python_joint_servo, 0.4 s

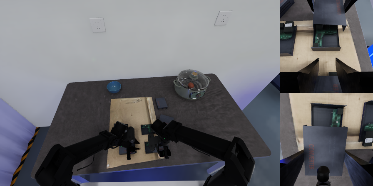R joints 42 92 63 -52 3 -51, 240 -105 57, 11 8 -99, 99 3 11, 74. L joints -32 92 49 -16 33 48, 245 29 47, 1 -69 -72, -100 -1 0, 31. Camera -43 28 837, 67 -3 -74, -6 -100 -1
right.servo_j([0.736, 1.602, 1.102, -0.899, 0.053, -0.883])
right.gripper.move(0.074)
left.servo_j([-0.565, 1.604, 0.850, -0.280, 0.570, 0.841])
left.gripper.move(0.031)

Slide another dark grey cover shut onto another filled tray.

right.servo_j([0.735, 1.593, 1.101, -0.881, 0.047, -0.884])
right.gripper.move(0.033)
left.gripper.move(0.030)
